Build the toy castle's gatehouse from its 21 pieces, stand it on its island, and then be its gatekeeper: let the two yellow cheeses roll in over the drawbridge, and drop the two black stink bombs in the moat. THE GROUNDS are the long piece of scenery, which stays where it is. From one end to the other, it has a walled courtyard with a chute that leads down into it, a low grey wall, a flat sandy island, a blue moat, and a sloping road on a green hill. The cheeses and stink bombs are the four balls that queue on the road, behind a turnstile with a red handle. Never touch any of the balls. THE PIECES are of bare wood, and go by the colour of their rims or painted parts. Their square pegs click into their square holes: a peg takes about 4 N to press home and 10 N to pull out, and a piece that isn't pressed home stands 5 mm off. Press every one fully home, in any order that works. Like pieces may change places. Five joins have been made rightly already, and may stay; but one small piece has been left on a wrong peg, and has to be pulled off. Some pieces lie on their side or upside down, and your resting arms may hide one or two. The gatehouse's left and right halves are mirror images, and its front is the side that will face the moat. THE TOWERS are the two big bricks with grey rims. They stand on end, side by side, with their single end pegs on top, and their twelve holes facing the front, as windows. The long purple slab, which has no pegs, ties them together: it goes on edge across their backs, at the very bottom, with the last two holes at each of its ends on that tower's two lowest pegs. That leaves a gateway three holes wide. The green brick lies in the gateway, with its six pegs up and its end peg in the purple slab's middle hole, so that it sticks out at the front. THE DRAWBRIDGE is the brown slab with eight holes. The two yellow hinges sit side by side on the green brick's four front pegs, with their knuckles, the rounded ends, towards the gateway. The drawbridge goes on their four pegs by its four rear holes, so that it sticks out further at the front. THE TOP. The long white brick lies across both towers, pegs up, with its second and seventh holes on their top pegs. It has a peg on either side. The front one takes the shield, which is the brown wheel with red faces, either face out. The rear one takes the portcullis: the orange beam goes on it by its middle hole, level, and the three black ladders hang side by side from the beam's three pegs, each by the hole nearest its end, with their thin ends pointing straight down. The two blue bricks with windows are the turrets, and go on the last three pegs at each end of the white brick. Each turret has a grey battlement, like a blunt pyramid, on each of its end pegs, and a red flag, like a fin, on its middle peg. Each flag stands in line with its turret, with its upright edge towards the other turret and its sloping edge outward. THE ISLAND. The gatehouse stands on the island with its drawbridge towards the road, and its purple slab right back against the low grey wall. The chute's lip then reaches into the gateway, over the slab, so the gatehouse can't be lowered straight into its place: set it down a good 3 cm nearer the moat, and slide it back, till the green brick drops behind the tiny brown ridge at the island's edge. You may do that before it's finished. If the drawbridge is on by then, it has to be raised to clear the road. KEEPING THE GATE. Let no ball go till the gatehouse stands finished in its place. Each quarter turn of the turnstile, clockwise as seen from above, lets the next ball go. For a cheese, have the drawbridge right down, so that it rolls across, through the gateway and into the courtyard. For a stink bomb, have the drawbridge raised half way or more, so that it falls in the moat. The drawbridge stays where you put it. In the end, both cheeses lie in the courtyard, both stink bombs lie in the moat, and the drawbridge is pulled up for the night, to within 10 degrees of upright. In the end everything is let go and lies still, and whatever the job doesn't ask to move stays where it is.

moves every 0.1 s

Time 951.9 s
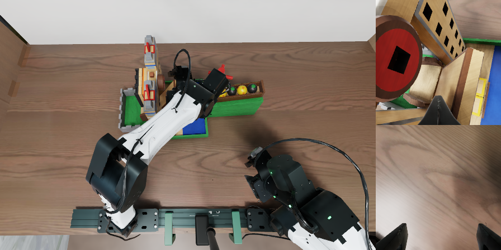C570 R547669278475587543584497555057 L482658342448564557586539534000

L527512504501503497500
L522511503502505495500
L520512503502506494500
L516514499500508494500
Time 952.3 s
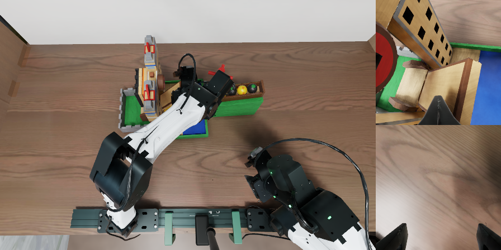C570 R547669278475587543584497555057 L486659344453563562588533534000

L513512495499510495500
L513508494499511494500
L513508495499511494500
L514509495498512495500
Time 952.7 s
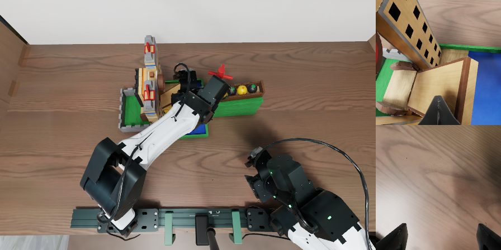C570 R547669278475587543584497555057 L488661344461563568592526529000

L513510495498512495500
L513510495498512495500
L512510495498512494500
L513510496498512494500
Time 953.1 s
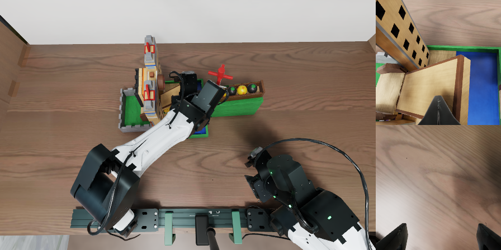C570 R547669278475587543584497555057 L490662344471562573596519521000

L513511496498512494500
L513513496498511495500
L514515496498510496500
L518521497497508497500
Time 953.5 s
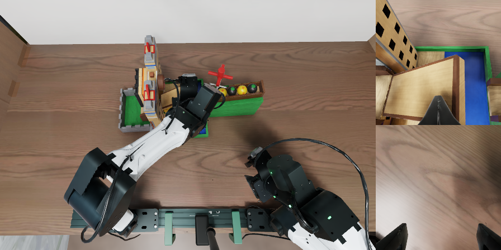C570 R547669278475587543584497555057 L493664344480562576598513515000

L521526497497507498500
L522531497496505499500
L522540496495505501500
L522545495494504502500
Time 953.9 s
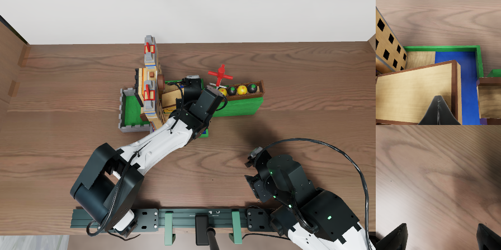C570 R547669278475587543584497555057 L496668345483561577599511513000

L519545494495503501500
L514536494495502501500
L512531494496502501500
L511528495496502500500
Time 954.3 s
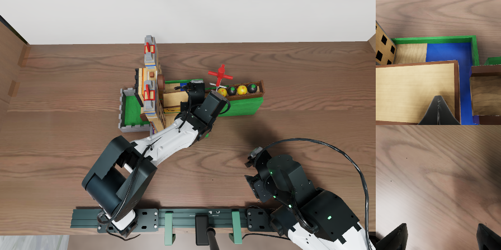C570 R547669278475587543584497555057 L499674345484562577599512511000

L510526494496502501500
L509523493496502501500
L508520493496502501500
L508519493496502501500
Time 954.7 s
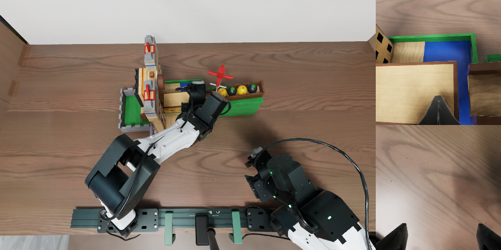C570 R547669278475587543584497555057 L500676345484562577599512511000

L505508493496502501500
L502497493497502500500
L503497493497502500500
L505495496
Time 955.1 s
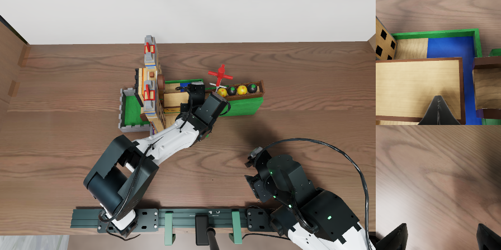C570 R547669278475587543584497555057 L499676344482563575598514511000

L507497498
L507499498
L507499498
L507499498
L507499498
L507499498
L507499498
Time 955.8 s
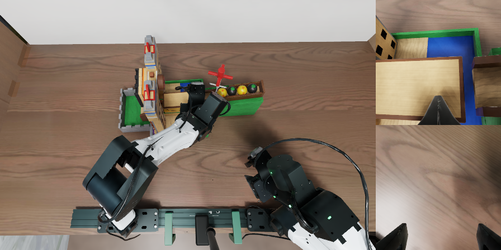C570 R547669278475587543584497555057 L499676344483564575598514510000

L506498499
L506498499
L504497500
L503498500
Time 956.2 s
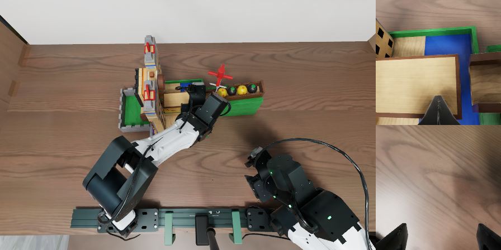C570 R547669278475587543584497555057 L500676343484565575599514509000

L503497501
L503498501
L503498501
L503498501
L503498501
L503498501
L503498501
L502498501
L502498501
L501498501
L501498501
L501498502
L502493496
L503489491
L505481485
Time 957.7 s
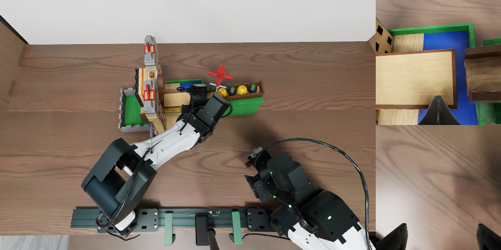C570 R547669278475587543584497555057 L501674341485566574599514508000

L505477483
L502481489502498498500
L499487498503497498500
L497493503502497499500
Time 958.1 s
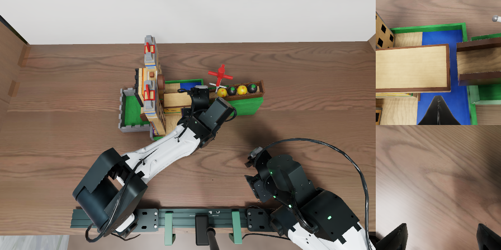C570 R547669278475587543584497555057 L502670336486566574599512507000

L497495503502497500500
L497496503
L498495504
L498496504
